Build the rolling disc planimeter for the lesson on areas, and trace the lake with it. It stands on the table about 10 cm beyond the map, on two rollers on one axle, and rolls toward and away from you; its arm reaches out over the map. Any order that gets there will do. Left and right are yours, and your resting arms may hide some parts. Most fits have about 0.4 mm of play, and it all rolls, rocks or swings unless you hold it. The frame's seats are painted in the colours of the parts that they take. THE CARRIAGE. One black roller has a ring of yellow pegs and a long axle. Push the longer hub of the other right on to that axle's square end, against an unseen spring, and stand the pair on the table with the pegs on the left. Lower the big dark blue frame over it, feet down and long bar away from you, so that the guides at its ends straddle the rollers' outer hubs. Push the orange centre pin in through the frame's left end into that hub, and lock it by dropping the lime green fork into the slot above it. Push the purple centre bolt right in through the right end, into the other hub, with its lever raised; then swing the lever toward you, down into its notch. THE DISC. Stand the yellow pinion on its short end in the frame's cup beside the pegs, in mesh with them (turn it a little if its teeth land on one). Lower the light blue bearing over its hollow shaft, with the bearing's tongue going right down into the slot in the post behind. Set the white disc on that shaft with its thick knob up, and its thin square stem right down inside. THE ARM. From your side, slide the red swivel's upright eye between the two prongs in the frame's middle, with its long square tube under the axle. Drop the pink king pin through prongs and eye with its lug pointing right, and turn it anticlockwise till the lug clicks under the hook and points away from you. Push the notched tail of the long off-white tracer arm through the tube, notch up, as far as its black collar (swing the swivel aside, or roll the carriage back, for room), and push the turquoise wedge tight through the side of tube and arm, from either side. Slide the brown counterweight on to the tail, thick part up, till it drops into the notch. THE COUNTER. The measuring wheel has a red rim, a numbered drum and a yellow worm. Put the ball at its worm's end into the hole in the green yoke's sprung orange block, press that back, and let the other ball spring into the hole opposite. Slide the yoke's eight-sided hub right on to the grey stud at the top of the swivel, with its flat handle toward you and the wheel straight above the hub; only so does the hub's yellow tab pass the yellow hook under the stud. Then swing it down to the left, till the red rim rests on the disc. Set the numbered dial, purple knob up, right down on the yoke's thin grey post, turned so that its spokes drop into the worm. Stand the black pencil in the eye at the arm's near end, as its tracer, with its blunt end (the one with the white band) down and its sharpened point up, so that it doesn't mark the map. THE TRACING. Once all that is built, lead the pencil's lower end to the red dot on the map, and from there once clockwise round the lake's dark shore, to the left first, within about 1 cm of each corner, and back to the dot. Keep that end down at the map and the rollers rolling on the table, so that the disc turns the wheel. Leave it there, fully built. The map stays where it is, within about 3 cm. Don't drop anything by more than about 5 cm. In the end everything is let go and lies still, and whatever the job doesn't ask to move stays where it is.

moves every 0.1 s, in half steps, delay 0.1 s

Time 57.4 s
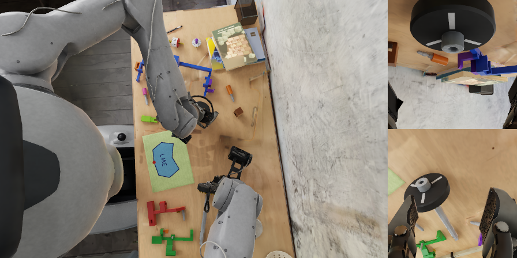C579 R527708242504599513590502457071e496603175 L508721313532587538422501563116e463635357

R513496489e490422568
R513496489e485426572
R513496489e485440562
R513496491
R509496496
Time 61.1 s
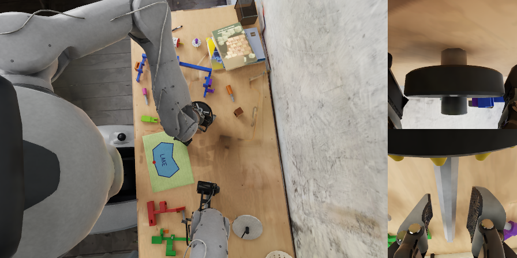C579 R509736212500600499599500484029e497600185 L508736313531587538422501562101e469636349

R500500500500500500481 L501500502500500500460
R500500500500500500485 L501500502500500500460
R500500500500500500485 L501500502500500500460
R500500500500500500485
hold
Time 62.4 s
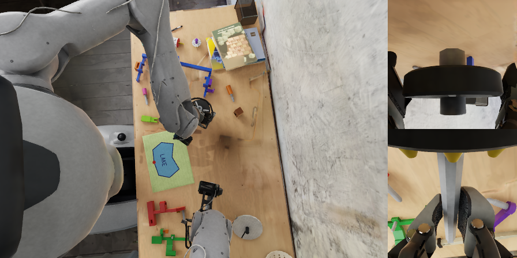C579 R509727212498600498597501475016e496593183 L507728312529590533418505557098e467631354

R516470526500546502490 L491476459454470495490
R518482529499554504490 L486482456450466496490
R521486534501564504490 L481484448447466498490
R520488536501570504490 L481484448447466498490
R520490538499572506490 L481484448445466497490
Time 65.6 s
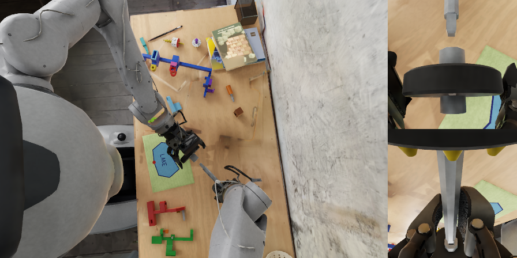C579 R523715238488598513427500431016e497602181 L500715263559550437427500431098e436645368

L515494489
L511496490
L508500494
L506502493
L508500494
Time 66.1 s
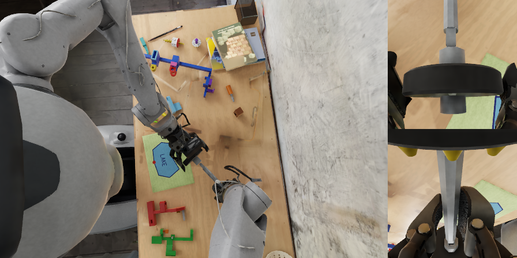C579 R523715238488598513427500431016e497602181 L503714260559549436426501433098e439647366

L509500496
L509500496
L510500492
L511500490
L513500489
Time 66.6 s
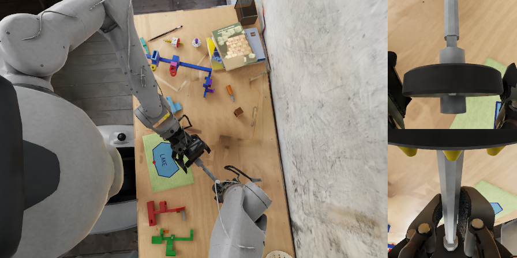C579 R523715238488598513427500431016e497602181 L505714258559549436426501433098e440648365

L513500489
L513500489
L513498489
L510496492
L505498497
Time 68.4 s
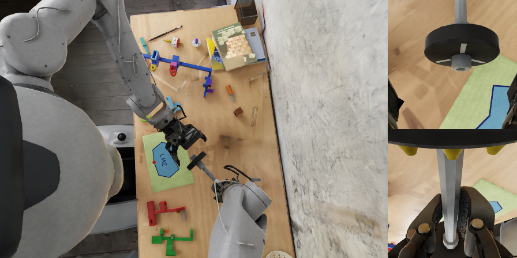C579 R522715239487598513427500431016e497600183 L500709266560550437428498430115e434641371

R490508541502430500490e500500578 L538454565481448545460
R488510540500430502490e494494593 L544456564480444551472
R494508534498428500490 L541458571483442547478
R498508533499428498490 L533460578488440540491e484490506
R490510533498428500490 L515472586494440534495e478494507
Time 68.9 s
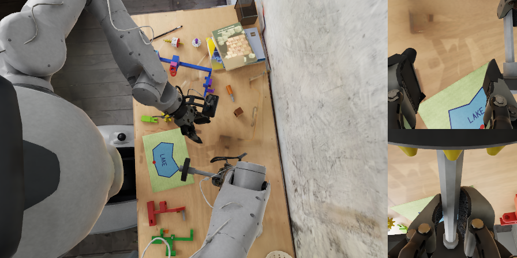C579 R522717248482598505485502401016e497602200 L509699286560569460483462409064e430633376

R490510533498428501490 L500480588497440528500
R491508531496428501490 L484492595505442524500
R493508529496428499490 L475494595508446518500
R491508531498428500490e485520546 L461502604515446514500
R494508527496428499490e487524536 L451508630525438514500e530400513
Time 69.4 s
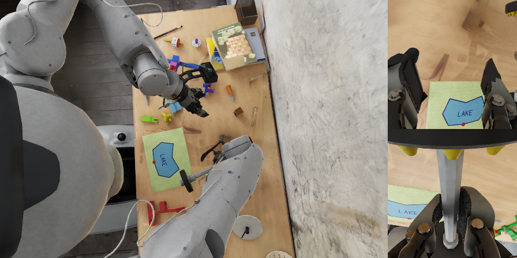C579 R520720257484599494548502412016e493605216 L507695307557582490537464414061e428627378

R491506531498428501490 L437512652532430514500e510436509
R488506532496426501490 L429512662536426515500e497468505
R491506529494426499490 L420516662536424515500
R494508525494428499490e488520526 L420518656534426514500
R496508524494432499490e492524515 L423520644531430516500
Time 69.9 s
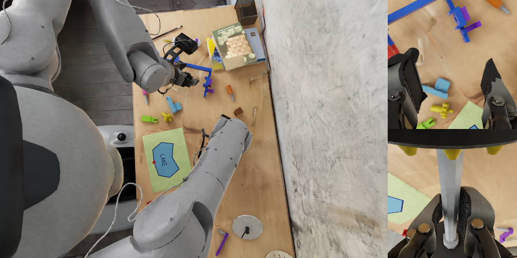C579 R519722267492599486592501460016e489610225 L495697338543583536580485441061e431616379

R492508525498438501490 L433520626527440515500
R493516519496446499490 L461530594521460507500
R499522514495452497490 L474546576519470505500e556474482
R502534500495472497490e495542503 L481538537509486506500e543486485
R504542493494490499490e499556494 L493514511
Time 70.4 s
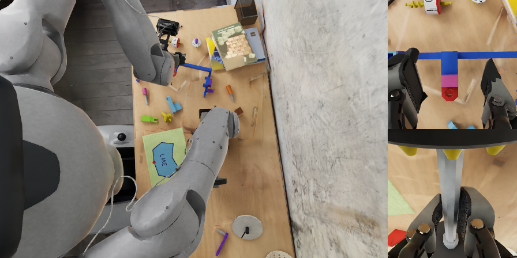C579 R517726274501599485600500507016e487616228 L483705361517577562597499476061e440609377

R498532489 L497502503
R500514490494498501490 L495502503
R503504488494496499490 L496502501e518480492
R501504488494496499490e505518489 L494504501e523476489
R501504488494496499490e505516489 L499500504
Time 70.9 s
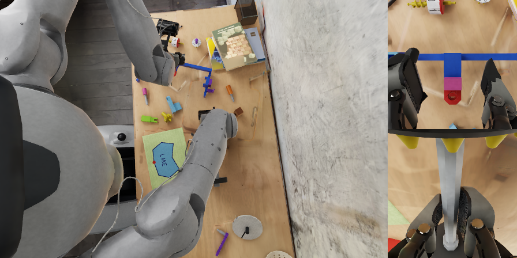C579 R518731274501599485600500509016e487623227 L483706362515577562597500476061e443606376

R496502491
R498502489494498499490
R498502489494498499490
R498500489494498501490
R498500489494498501490
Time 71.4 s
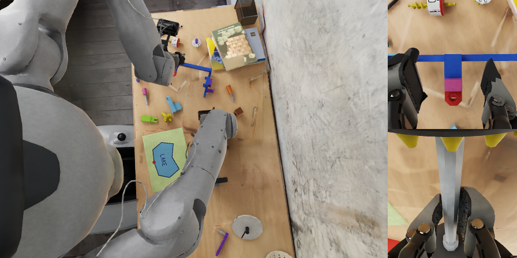C579 R518732274501599485600500508016e488625226 L482706362516577562597500476061e444605376

R500502490
R500502490
R500500492
R500500492
R500500492
R500502492
R499502494
R499500494
R499500494
R501502494
R501502494
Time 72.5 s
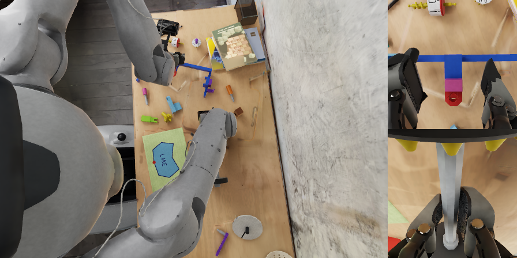C579 R518732274501599484600501509016e487625226 L482706362515577562597500476061e445605375

R501502496
R501502496
R501502496
R501502496
R501502496
R501502496
R501502496500500500514 L500524500
R501502496500500500506 L500548502502500499500
R501502496500500500523 L497556503
R501498506502500499517 L497554503
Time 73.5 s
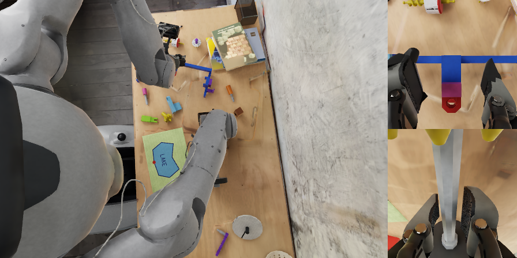C579 R518732272501598482600501509024e487625226 L483710362516576563597499477061e447607374

R501470506502500499512e513492479 L499542504e536506480
R501442506e522472468 L499532504e533500481
R495428497501506496500 L501516506
R490426481499508487500 L499510504
R473426448492518471500 L500506500
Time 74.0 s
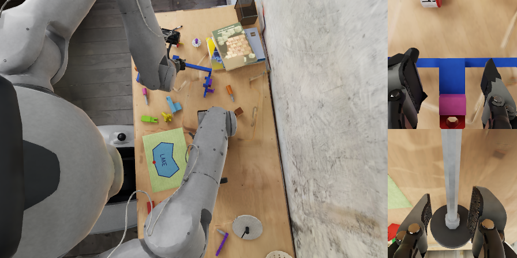C579 R517722271504598482600498507040e491618221 L483720363516576563597499476061e455609370

R459424420485528457500 Le517488488
R444424407482530453500e503416470 Le520484486
R442426406483530451500e493426488
R446434407488530454500
R452438406490528455500
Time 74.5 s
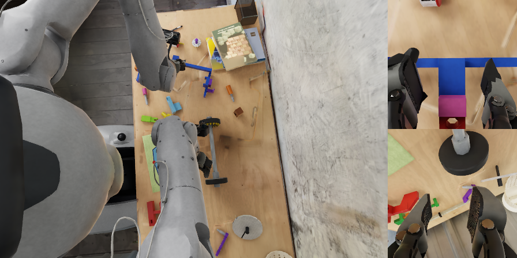C579 R506704251533587465589459482040e492598215 L483721363516576563597500476061e458608368

R465452405495522462500 Le515486487
R473464405499518469500e420386559 Le520484486
R493480402509514478500e403372561
R516478389517512471500e409382544
R535490362526510475500e461414472
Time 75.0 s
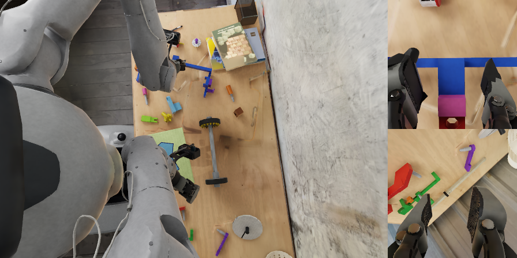C579 R497698232545579459574442468040e485583217 L483721363516576563597500476061e460607366

R545500352535506482500e500442414 Le518484486
R554522352545498494500e522460372 Le521482482
R553542363552492508500e525476360
R551550370548492515500
R559550382548490514500
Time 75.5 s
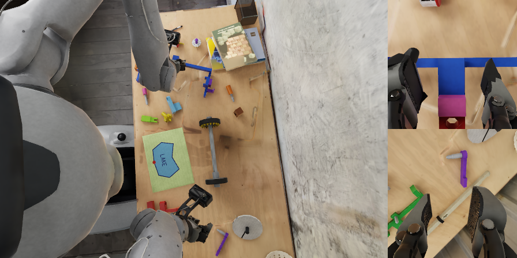C579 R508704205548588493576455452040e485573198 L483721363516576563597500476061e462605364

R563552383546490513500
R563556383544488513500 Le518484484
R548566413531492507500 Le519484482
R529576437518498504500
R507550479509498504500 L498500500498498500460
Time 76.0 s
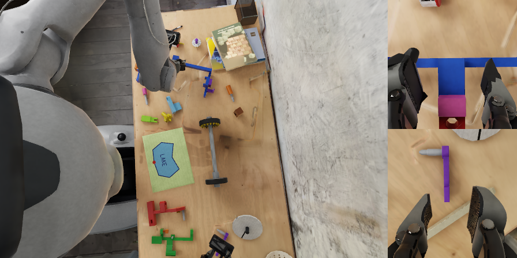C579 R521719183537588531585482451040e490584174 L483721363516576563597500476061e464604363

R505518489 L498500500498498500460
L500500500500500500460
R503498503 L500500500500500500471
L498500500500500500475
L498500500500500500475
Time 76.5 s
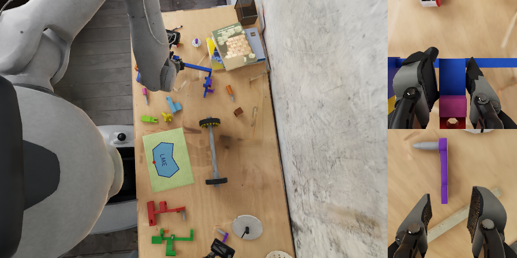C579 R522723180535588533585484450040e492591171 L483721363516576563597499476026e464603362

L500500500500500500475
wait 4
R500522502
R501544502502500500500
R498554501
R500550500
R500540502 Le511492488
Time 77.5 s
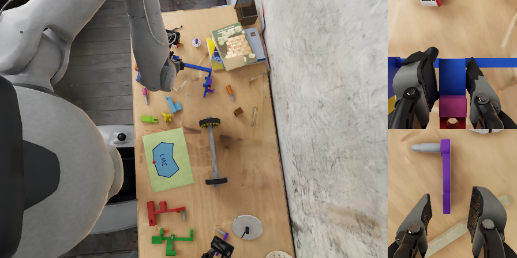C579 R523730181535587534586485451040e494597170 L483721363516576563597499476026e464603362

R500532500 Le514490485
R500520500
R500514498
R500506498500502500460
R500504498500502500460
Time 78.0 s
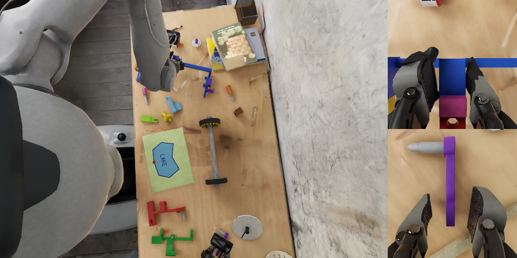C579 R523736182535587534586485451040e495603170 L483721363516576563597499476026e466602361

R500502498500500500473
R499502498500500500492
R499502498500500500492
R499502498500500500492
R499478498 L499472498
R499454498 L497444497
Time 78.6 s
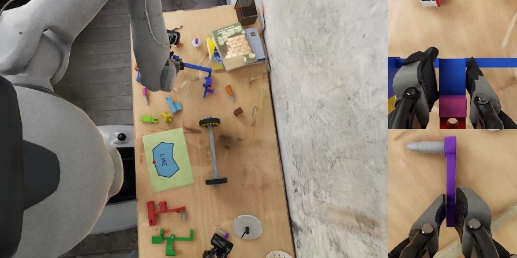C579 R523736182535587535585485450009e495602170 L482720363516576563597500476026e465601361

R501442502498504501492 L499428496
R503444507497506505492 L501428496e477436503
R499456520495514513492 L510434482500506498490e488440489
R498466526492522517492 L520440470500514498490
R496476544493528523492 L535454438500526498490
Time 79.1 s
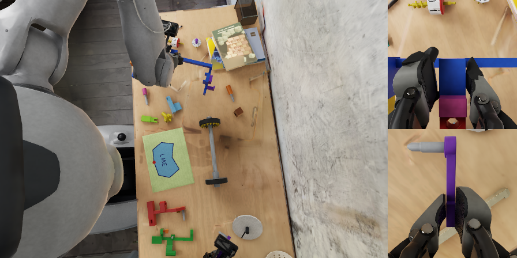C579 R522725183532591528581489443009e493590173 L483704360517576562597500474026e462588360

R493482548489532528492 L549466415500532498490
R495482554489534530492 L557472400500538500490e549474432
R495482556489534530492 L555474400500540500490e546472427
R499482555489534528492 L559474401500540498490
R500484553489534528492 L559476399500540498490
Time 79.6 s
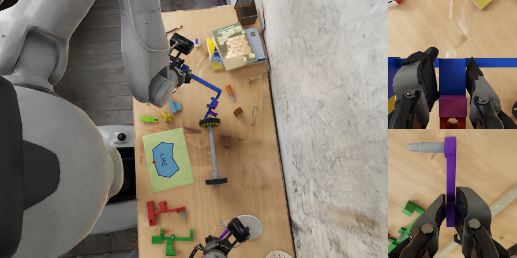C579 R519721193511599511559502419009e492583182 L494696339534576555585500447026e469581348

R500486551487534528492 L559480399500540498490
R498488551487534528492 L557484398500538498490
R496488552489534528492e511524523 L557488398500538500490
R496488550489536530492 L558492396498540500490e519494447
R496490550489536530492 L559494397499538498490
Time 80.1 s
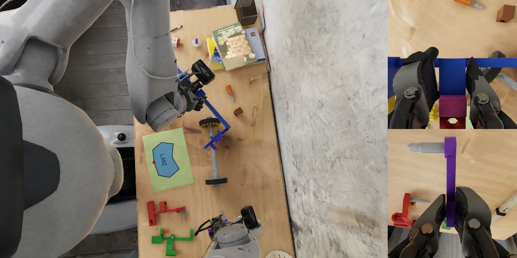C579 R517718205485599499528504404009e493586189 L508693314551576540562500421026e476579335

R496490550489536528492 L559496399500538498490
R498496533494520515492 L558500396500540498490
R503500513 L555504398500538498490
L555506398499538498490e516522467
L557506398499538498490e514520466
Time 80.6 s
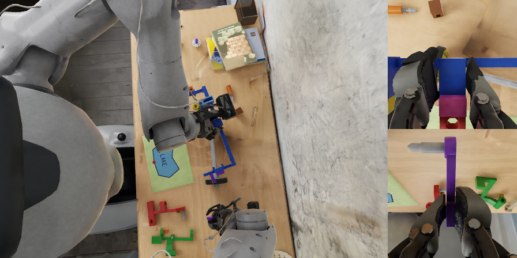C579 R516716212470595498509501400009e495592193 L522693289562576520531500405026e480581323

L546518418500530500490
L536526437500522498490
L519540465500512498490
L510548486
L503554497
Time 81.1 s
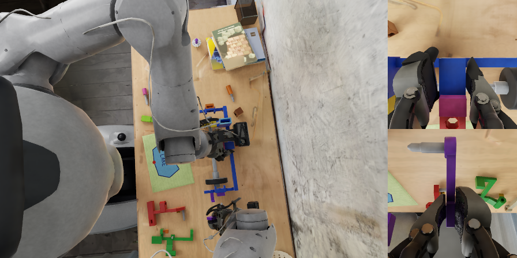C579 R516716212470595498509501400009e495592193 L531700273565576507511500401026e484587315

L502554499
L500534500
L500512500
L505498497
L502498499
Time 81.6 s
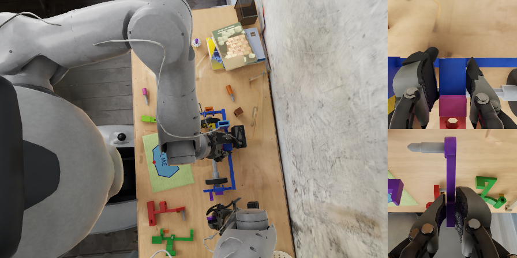C579 R516716213470595498509501400009e495592193 L531708273565576507511500401026e486594313

hold
hold
hold
R498508510500498502492 L500510498498502501490
R497518520501498504492 L500520498
R491518520 L499526504
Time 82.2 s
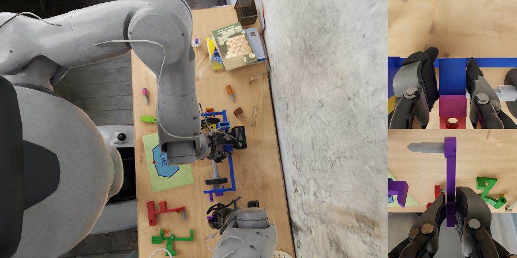C579 R516717214469595498509501400009e495592194 L531709272565576505510499400026e486595313

R488512516 L500524502
R487506513 L500522500
R484506515 L501518502
R487504509 L500518500
R495504505 L500518500
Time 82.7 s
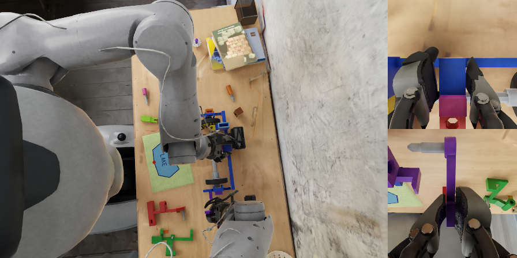C579 R514719217468595498510501400009e496594196 L531715272565576506510499400026e487599312

R496504499 L500518500
R496502499 L500518500
L500518500
L500518500
L500512500e501516506
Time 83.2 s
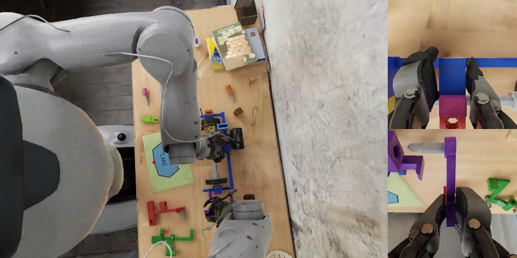C579 R513719218468595498510501400009e496594196 L531719272564576506510499400026e487603311

L500504500e501510506
hold
hold
hold
R499502506 L500498500500500498490
R497502512
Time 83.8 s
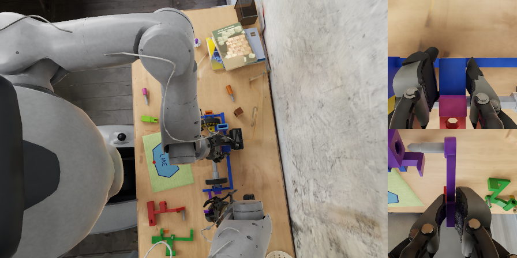C579 R513719218468595498510501400009e496594196 L531720272565576505510499400026e487604312

R497502514
R499500512
R500500508
R502500509
R500500516
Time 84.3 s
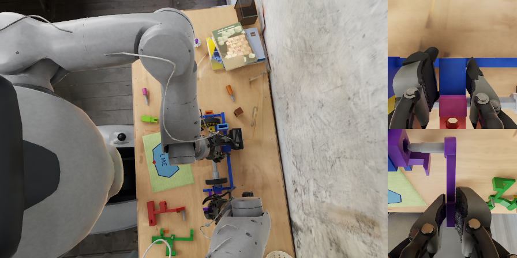C579 R512719220468595498509501400009e496595197 L531720272565576506510499400026e487604312

R498500524
R497500528
R497500530
R498500524504496501492
R498498524507494504492
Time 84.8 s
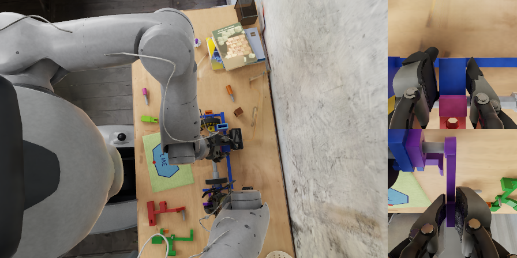C579 R512719225468595498510501400009e496595199 L531720272565576506510499400026e487605312

R497498520509494506492
R497498520509494506492
R495500519506496499492
R495500521505498495492
R492500525506498493492
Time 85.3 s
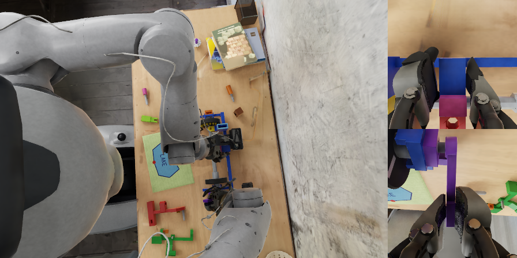C579 R513719227467594501513505401009e496596200 L531720272565576506510499400026e487605312

R492500527504500491492
R493498523505500495492
R492498517
R496498507502498500492
R496500501500498498492
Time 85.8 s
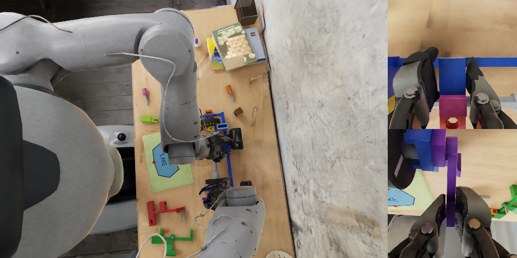C579 R512720229472596501513505401009e495594200 L531720272565576506510499400026e487605312

R496500501
R497500503
R497500503
R497500503
R497500503
R497500503
R497500503
R497500503
R497500503
R497500503
R497500503
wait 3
R495506505502500484492
R490510506504500468492
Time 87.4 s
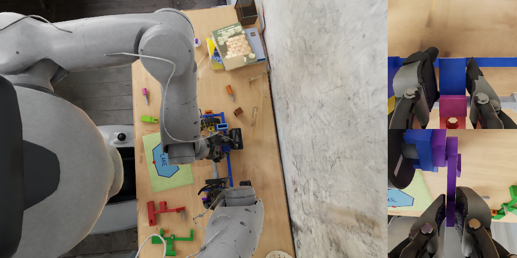C579 R512720229475597501514505401009e495593200 L531720272565576506510499400026e487604312

R490512506505498460492
R490512506507498461492
R492512506505500460492
R492512506505500460492
R495512505505500460492
